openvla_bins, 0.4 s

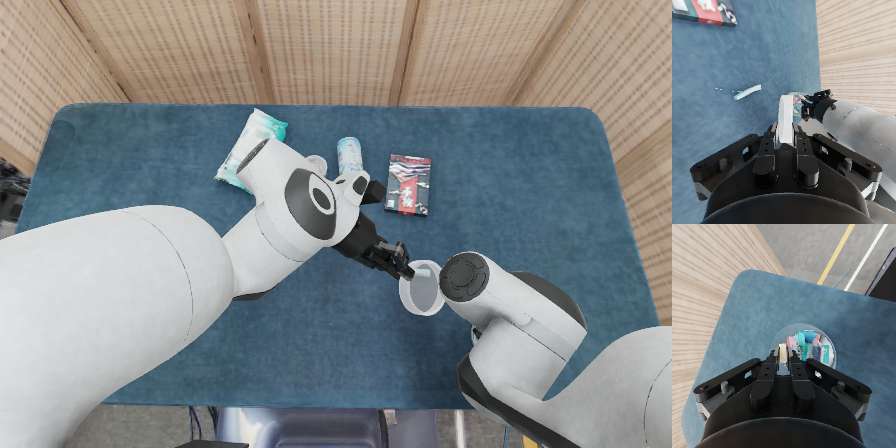R 341 194 766, 54 39 75, -77 58 26, 12. L 112 83 709, 69 54 49, 60 -4 -80, 21. Camera 848, 1 -38 -93

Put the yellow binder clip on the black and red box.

128 128 128 128 128 128 0 128 128 128 128 128 128 0
